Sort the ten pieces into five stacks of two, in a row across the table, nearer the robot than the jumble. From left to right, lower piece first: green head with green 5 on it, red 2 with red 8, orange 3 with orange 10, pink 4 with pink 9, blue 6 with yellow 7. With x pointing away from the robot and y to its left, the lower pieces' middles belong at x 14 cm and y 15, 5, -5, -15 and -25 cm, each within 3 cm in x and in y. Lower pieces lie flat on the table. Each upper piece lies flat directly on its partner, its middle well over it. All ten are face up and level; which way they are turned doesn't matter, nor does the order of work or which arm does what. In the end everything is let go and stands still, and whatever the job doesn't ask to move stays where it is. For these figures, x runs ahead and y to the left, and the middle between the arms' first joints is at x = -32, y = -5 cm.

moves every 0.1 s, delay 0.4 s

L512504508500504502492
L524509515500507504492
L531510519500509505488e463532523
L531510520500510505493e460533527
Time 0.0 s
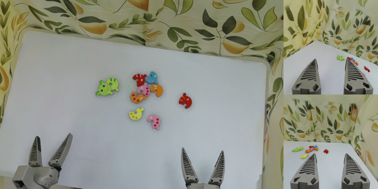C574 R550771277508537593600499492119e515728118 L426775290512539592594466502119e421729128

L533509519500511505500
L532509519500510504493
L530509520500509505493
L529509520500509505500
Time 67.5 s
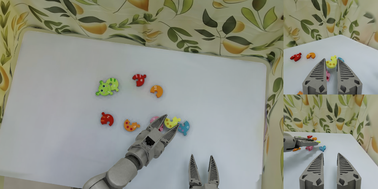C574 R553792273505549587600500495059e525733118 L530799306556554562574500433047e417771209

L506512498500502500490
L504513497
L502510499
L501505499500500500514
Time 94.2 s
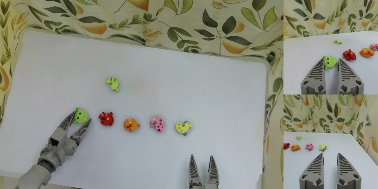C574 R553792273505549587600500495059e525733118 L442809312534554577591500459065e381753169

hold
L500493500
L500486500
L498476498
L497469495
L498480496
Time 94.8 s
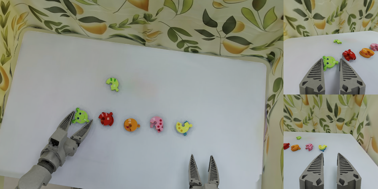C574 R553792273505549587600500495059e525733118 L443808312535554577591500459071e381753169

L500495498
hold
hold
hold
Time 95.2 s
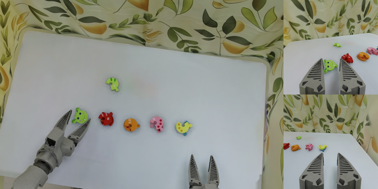C574 R553792273505549587600500495059e525733118 L442799311534554577591500459071e381753169

L510501511499504500500
L519500523500507500500
L515498519501505500500
L515498520501505500505
L522500524500507500505
L524498530500508500500
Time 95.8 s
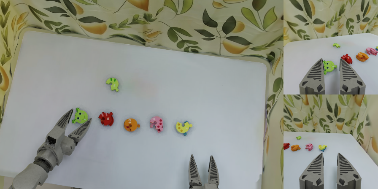C574 R553792273505549587600500495059e525733118 L444799313537555575590500456071e380754172

L514497520500505500500
L513497521501505500500
L521500524500507500500
L522497528501507500500
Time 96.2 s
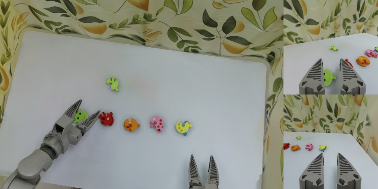C574 R553792273505549587600500495059e525733118 L452800322543554572586500449074e379757186

L514495521501505500500
L511496517501504500500
L512497516501504500500
L512497515501504500500
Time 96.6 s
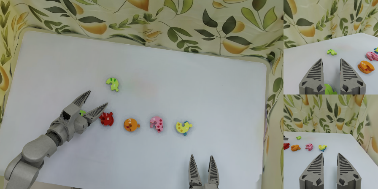C574 R553792273505549587600500495059e525733118 L459800330549555568581499442074e378758199

L509497513501503500500
L507497511501503500500
L506498509
L504498507500502500500
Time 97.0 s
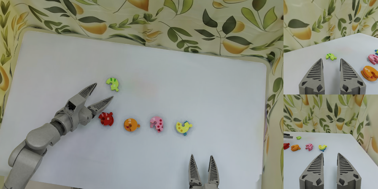C574 R553792273505549587600500495059e525733118 L464800337553555565578499437074e378757209

L504498506
L504499505
L505500504500502500500
L504500504
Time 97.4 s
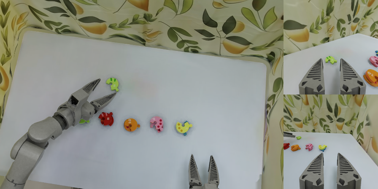C574 R553792273505549587600500495059e525733118 L467800340555554563576499435074e379757214

L503499504
L503499502
L502499501
hold
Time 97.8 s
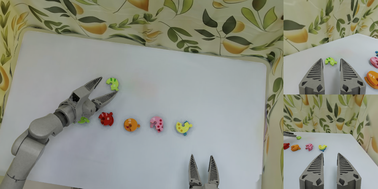C574 R553792273505549587600500495059e525733118 L468800342556554562575499433074e379756216

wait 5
L503509504
L506518507
L505520506
L503518505
L501513504
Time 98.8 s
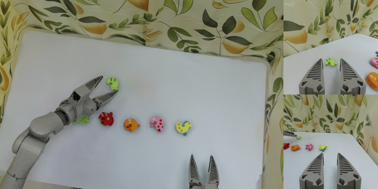C574 R553792273505549587600500495059e525733118 L469800343557554562574499433074e380756218

L501509503
L500504502501500501478
L500501501501500501478
L499500501500500500491
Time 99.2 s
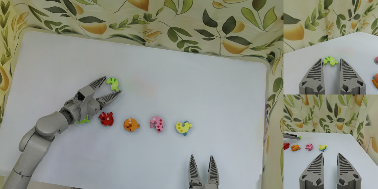C574 R553792273505549587600500495059e525733118 L471808345557554562574499433074e381757219

L499500500500500500494
L499500500500500500494
L499500500500500500494
L499493500500500500482
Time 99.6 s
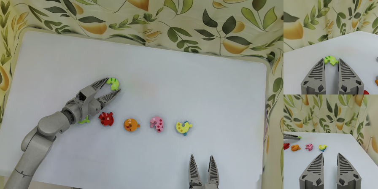C574 R553792273505549587600500495059e525733118 L472809345557554562574500433060e382757219

L500486500
L499475501
L499468501
L499478501
L499492501
L498499501
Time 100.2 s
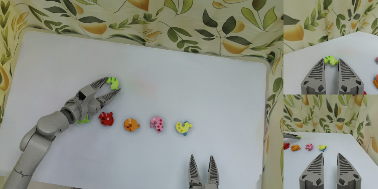C574 R553792273505549587600500495059e525733118 L472806345557554562574500432059e381757220

L498499501
L498499501
hold
hold
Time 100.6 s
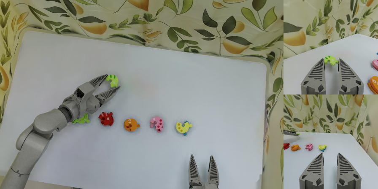C574 R553792273505549587600500495059e525733118 L472799345557554562574500432059e381756221

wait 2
L491500490500498500490
L481500479500496500490
L478506470499496500490
L478507467498496500490
L480507469498496500490
L480507469499496500490
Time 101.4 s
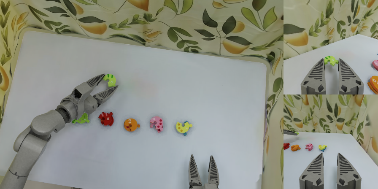C574 R553792273505549587600500495059e525733118 L469797344555553564575501434059e380756218

L478506468499496500490
L480505470499496500490
L481505470499496499490
L479504469499496499490
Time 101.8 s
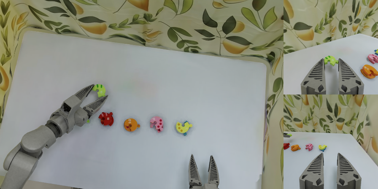C574 R553792273505549587600500495059e525733118 L459797333551554567579501439059e377756203

L481505471499496500490
L484509473499496500490
L483512475500496500490
L488515483
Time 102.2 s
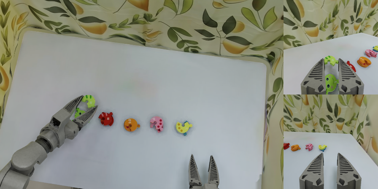C574 R553792273505549587600500495059e525733118 L449798323546554570583501444059e375754188

L494517490
L497515495
L501512496
L502507498499500499514
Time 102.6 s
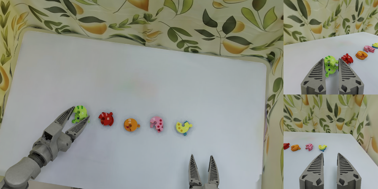C574 R553792273505549587600500495059e525733118 L442800314543554573586501449059e375750174

L502503498499500499514
L502502498500500500512
L502502498
L502501499
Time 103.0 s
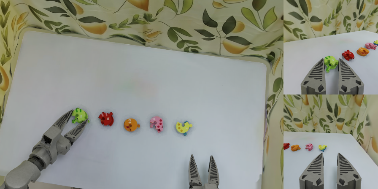C574 R553792273505549587600500495059e525733118 L440805312542554573586501450060e375749172

L502501499
hold
L500493500
L500485500
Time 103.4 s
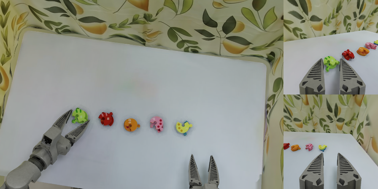C574 R553792273505549587600500495059e525733118 L441805312542554573587500450071e375749171

L498482497
L497481495
L498490495
L501498497
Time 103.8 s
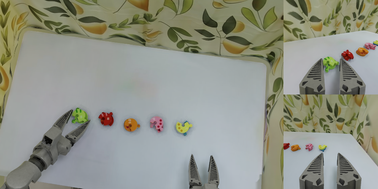C574 R553792273505549587600500495059e525733118 L441804312542554573586501450071e375749171

hold
hold
hold
L494497487
